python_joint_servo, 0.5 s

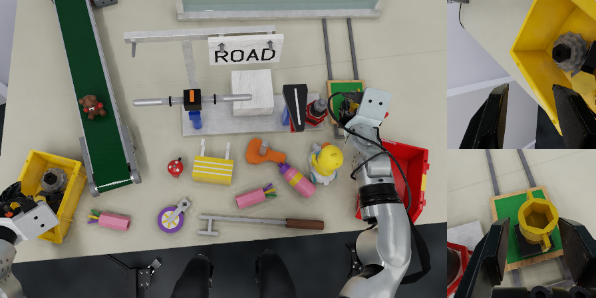R joints -62 -52 43 43 82 26 -20, 457 -285 76, 83 -22 -50, -26 -96 -1, 43. L joints 3 58 44 4 22 -15 -60, 262 394 124, 80 7 -60, -57 -24 -78, 36. Camera 138 14 821, 28 0 -96, -2 -100 0
right.servo_j([-1.077, -0.910, 0.746, 0.753, 1.429, 0.452, -0.341])
right.gripper.move(0.043)
left.servo_j([0.044, 1.011, 0.763, 0.071, 0.387, -0.263, -1.043])
left.gripper.move(0.036)

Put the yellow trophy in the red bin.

right.servo_j([-1.149, -0.831, 0.792, 0.952, 1.356, 0.423, -0.232])
right.gripper.move(0.020)
left.gripper.move(0.037)
